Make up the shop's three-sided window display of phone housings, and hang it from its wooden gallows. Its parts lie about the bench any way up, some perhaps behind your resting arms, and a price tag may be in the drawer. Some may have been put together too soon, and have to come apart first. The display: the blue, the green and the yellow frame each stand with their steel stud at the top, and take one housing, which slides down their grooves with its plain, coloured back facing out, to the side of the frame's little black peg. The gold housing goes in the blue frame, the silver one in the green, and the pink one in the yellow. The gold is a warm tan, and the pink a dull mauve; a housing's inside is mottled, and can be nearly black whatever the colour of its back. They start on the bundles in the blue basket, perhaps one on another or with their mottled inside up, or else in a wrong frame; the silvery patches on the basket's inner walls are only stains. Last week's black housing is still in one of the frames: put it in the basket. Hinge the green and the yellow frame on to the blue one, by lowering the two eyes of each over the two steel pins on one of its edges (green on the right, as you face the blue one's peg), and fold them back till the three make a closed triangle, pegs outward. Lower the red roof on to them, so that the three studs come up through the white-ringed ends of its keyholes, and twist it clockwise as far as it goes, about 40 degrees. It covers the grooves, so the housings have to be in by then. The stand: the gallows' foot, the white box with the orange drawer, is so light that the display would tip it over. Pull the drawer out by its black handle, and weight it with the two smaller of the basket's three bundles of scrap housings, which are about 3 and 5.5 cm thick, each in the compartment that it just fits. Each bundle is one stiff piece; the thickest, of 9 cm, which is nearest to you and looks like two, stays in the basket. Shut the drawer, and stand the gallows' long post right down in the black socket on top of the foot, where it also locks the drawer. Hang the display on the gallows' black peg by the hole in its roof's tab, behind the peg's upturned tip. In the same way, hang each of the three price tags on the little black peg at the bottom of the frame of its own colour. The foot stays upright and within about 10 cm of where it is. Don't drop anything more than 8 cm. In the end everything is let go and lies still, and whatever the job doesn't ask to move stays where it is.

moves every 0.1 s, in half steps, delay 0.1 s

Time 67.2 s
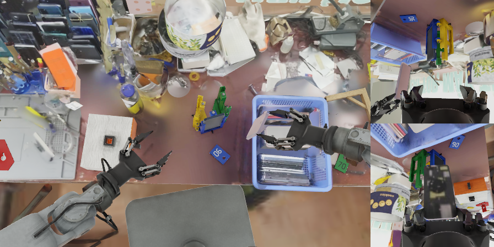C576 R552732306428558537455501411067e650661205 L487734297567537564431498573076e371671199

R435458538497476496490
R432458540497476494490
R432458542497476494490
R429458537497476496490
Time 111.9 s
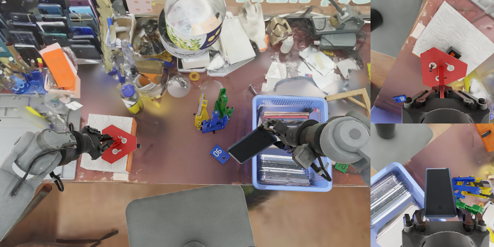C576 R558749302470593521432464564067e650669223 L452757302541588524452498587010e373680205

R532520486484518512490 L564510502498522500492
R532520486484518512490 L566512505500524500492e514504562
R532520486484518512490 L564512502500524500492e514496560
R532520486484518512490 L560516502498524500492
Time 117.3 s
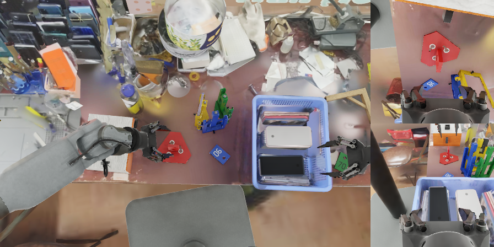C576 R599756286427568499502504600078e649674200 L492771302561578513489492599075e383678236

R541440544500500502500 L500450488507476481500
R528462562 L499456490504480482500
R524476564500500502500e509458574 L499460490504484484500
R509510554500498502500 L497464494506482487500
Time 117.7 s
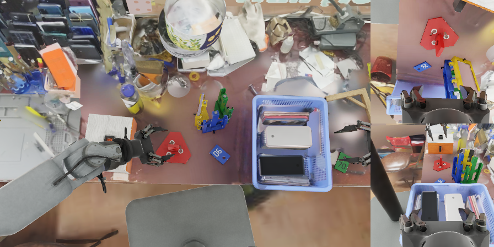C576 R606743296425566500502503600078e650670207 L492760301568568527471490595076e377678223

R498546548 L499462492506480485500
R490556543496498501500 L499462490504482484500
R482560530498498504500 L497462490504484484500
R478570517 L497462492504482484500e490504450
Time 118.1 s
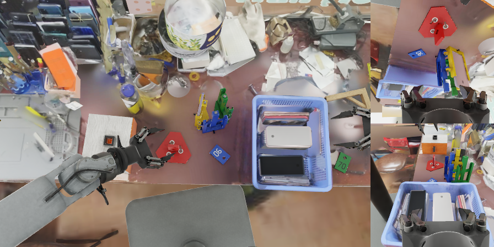C576 R606750306423564500502502600078e650666222 L491752300571559540458490590076e374677214

R477574509496500501500 L495464491504482484500e492506453
R475570507 L497462492506484485500
R478564501496498501500 L497468494504484488500
R480554499 L499474494503488490500
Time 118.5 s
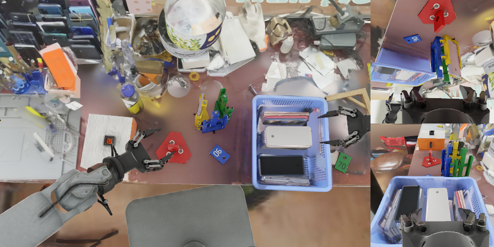C576 R601763310422563500502502600078e649665233 L490744299571549551445492583076e373677206

R486546498 L499478494503490490500
R490534497498500502500 L497486496501492494500
R496518498 L497486496501492494500
R501510494 L496482498503490492500
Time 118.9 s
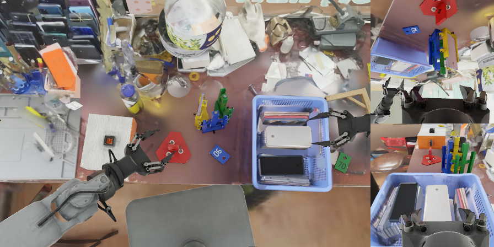C576 R598770310421561499501503600078e647666239 L490740299570544557439494579076e372677202

R500504498 L497484496503492492500
L499488494501494494500
L496492498501494496500
L497492496501494496500
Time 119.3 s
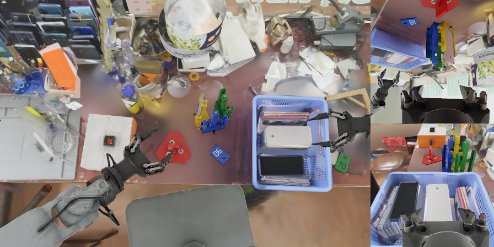C576 R598770310421561499501503600078e647666240 L490736299568539561435496576076e372676200

L497492496501494496500
L499492496501496496500
L499496496500496498500
L496500498
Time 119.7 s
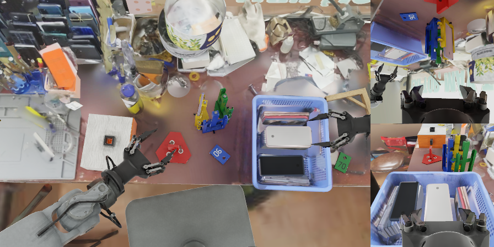C576 R598771310421562499501503600078e647666240 L490734298567537564432497573076e372676199

L498502498
L496504499
L496504499
L496504499
L496504499
L496504499
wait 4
R500518498501500494500
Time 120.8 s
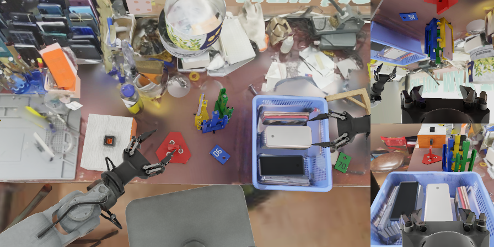C576 R598771310421562499501503600078e647666240 L489734298567537565431497573076e372676199

R500534498501500490500
R495532491501500492500
R495528493
R497522494499500496500
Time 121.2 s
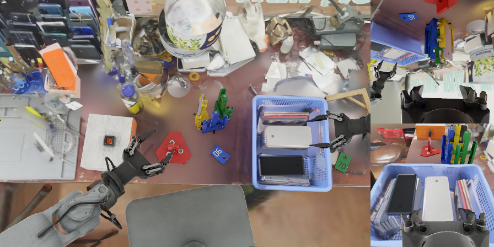C576 R599776310425566501502502600078e646666240 L489734298567537565431497573076e372676198

R499516496
R496510498
R496512498
R498512498
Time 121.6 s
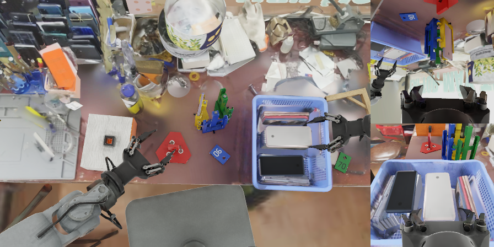C576 R598779310426567500502502600078e646666241 L489734298567537565431497573076e372676198

R500512500
R500512500
R500512498
R500506498
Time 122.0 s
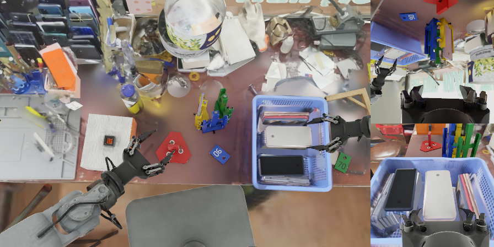C576 R598782310426567500502502600078e645667243 L489734298567537565431497573076e372676198

hold
hold
R500500500500500500491
R500500500500500500491
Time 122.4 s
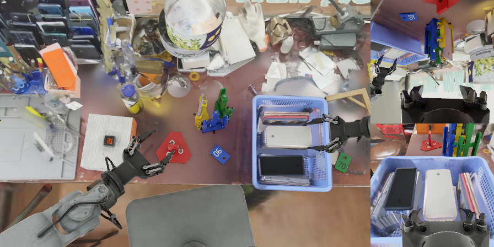C576 R598782309426567500502502600077e645667244 L489734298567537565431497573076e372676198

R500500500500500500482
R500500500500500500482
R500500500500500500482
R500500500500500500491
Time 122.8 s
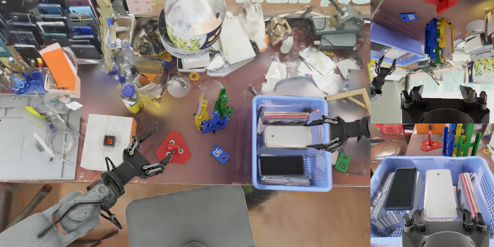C576 R598782309426567500502502600068e645667244 L489734298567537565431497573076e372676198

R500500500500500500491
R500500500500500500491
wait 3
R500480500
R500458500
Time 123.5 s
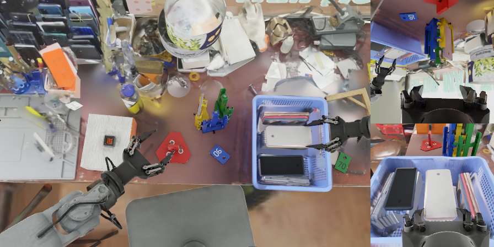C576 R598782309426567500502503600068e646667243 L489734298567537565431497573076e372676198

R495426507
R488406513
R477402521517504494490
R466406526528508487490
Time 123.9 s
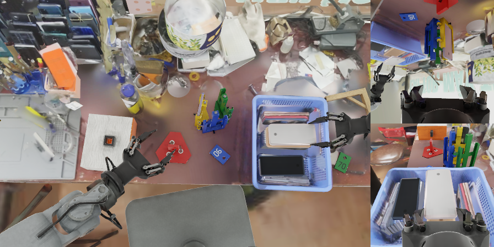C576 R598770309428569500503503600068e648665233 L489734298567537565431497573076e372676198

R448408528532510488490
R437418532532510486490
R429426533532508486490
R425432533532508486490
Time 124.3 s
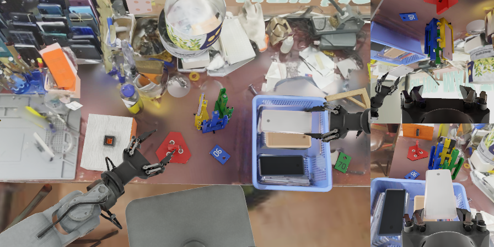C576 R588755315437575520509482598068e651666214 L489734298567537565431497573076e372676198

R423436530530508486490
R422438528530506486490
R450458516541470477490
R478482501549436466490
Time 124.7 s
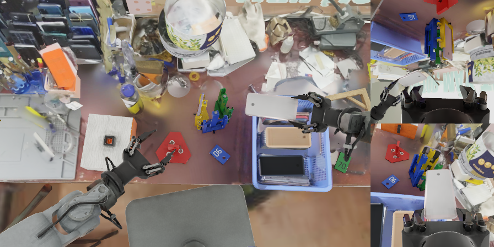C576 R574744322447576538507459591068e650667208 L489734298567537565431497573076e372676198

R502498500550430460490
R502498500552430460490
R500498502551428462490
R500498500549430462490
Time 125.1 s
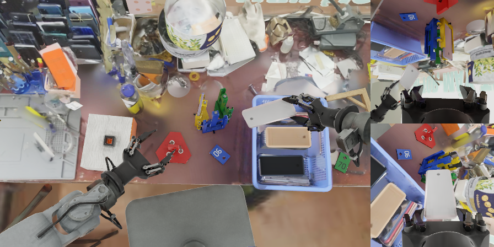C576 R573743321448576540449435557068e650667208 L489734298567537565431497573076e372676198

R504500502550430460490
R500496502551428462490
R500496502551430462490
R500496502552428460490
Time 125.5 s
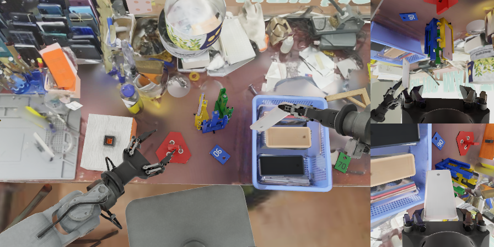C576 R573744320449576541416446496068e650668208 L489734298567537565431497573076e372676198

R500496500554426459490e501482506
R500498500554422457490e501474510
R499504494554418455490
R499506494554418455490
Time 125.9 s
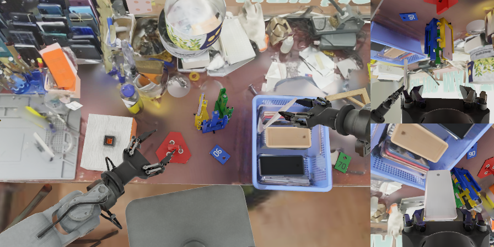C576 R574743321449574543423483438068e651666209 L489734298567537565431497573076e372676198

R501504496552422456490
R500500498550428460490
R472478515523446481490
R442458527492462499490
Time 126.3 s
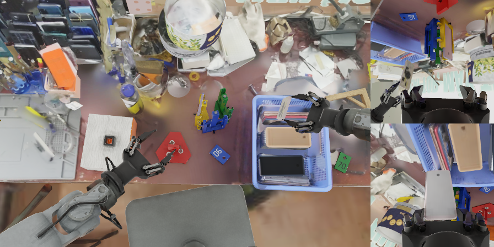C576 R574744320447575540469527409068e650664213 L489734298567537565431497573076e372676198

R423442547487466504490
R419440548488466502490
R420442544488464502490
R417442546487464504490
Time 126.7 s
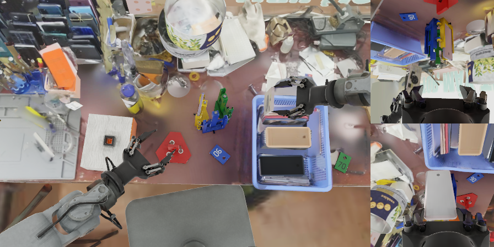C576 R561735326439577517493516402068e648665234 L489734298567537565431497573076e372676198

R424450545489468505490
R435458538492474503490
R448466530492480503490
R465478520496488501490
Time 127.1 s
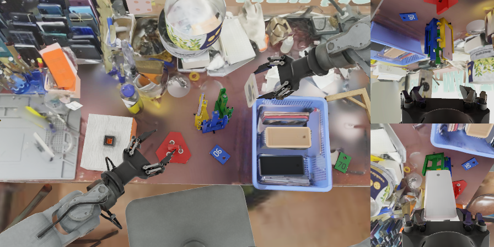C576 R548727332435576496513506401068e639663257 L489734298567537565431497573076e372676198

R469490518498490502490
R472496515496488501490
R472498515496490501490
R474500511496492501490
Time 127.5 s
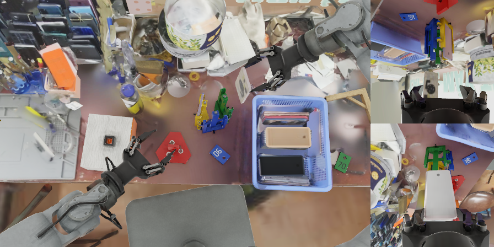C576 R543725335435575489521504402068e633662266 L489734298567537565431497573076e372676198

R481502510498492502490e476482527
R485502508498494500490e479480523
R491498509498496498490
R489494509500496500490
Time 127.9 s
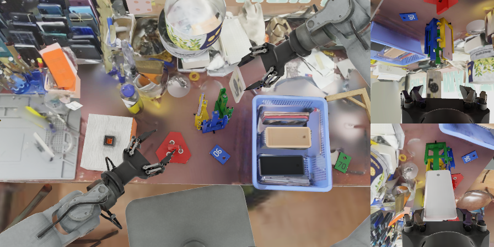C576 R539726337435574484526501403068e628660272 L489734298567537565431497573076e372676198

R489498507500496502490
R487498504498496502490
R491500505e484482514
R494498503e491482509
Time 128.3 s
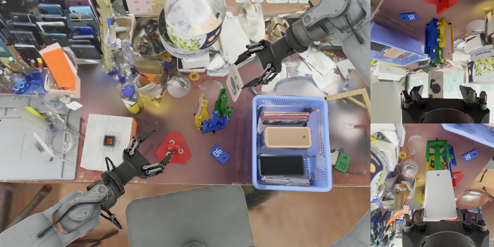C576 R537726338435574481528500404068e626660274 L489734298567537565431497573076e372676198

R499498504
R499494504
R500496502
R500496502
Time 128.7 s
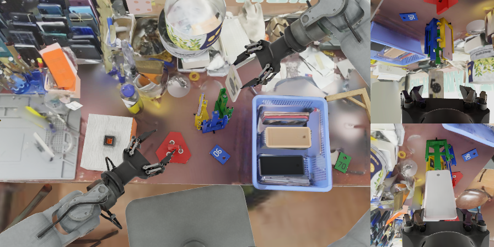C576 R537726338435574481528500404068e625658275 L489734298567537565431497573076e372676198

R500496502
R498496502
R498496502
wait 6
R502520500
R504542501498500502490
R502552496
R498548498
